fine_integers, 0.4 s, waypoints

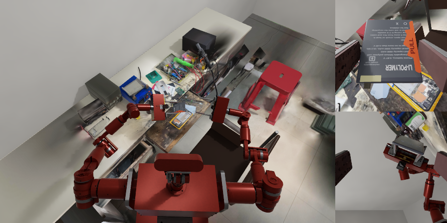R 563 -157 126, 17 98 6, -70 17 -69, 89. L 549 -4 112, 28 -88 -39, -90 -9 -43, 64. Camera -166 29 1185, 54 2 -84, 3 -100 0
56257,-15661,12563,-13503,7199,5054,8921,54948,-351,11215,14859,-17801,14186,6384

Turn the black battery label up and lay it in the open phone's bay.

56318,-17171,13135,-13480,7191,5019,8847,54688,-166,8049,20154,-14271,12908,2283
